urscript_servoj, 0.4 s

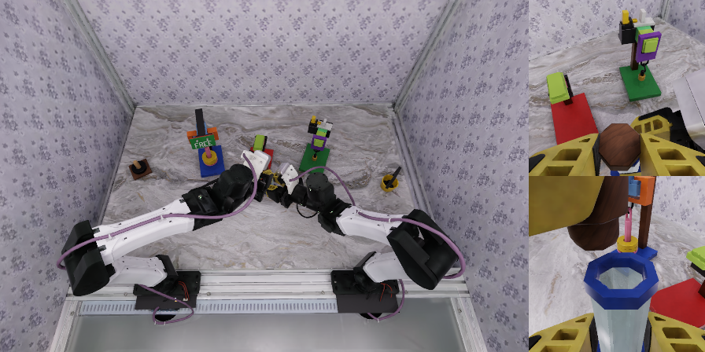R joints 40 78 27 37 -16 -4, 272 -13 164, 53 81 -25, 84 -55 0, 27. L joints -60 72 54 -9 -21 -11, 266 3 244, 75 -50 -43, -55 -83 0, 24. Camera -169 -1 957, 50 0 -86, 0 -100 -1
servoj([0.6969, 1.3544, 0.4671, 0.6371, -0.2866, -0.0783]) # right
rq_move(182) # right
servoj([-1.0385, 1.2546, 0.9372, -0.1504, -0.3735, -0.1879]) # left
rq_move(189) # left

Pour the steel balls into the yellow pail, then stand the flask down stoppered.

servoj([0.6969, 1.3544, 0.4671, 0.6371, -0.2866, -0.0793]) # right
rq_move(215) # right
servoj([-0.9118, 1.1675, 0.9428, -0.2039, -0.0466, -0.0168]) # left
rq_move(220) # left
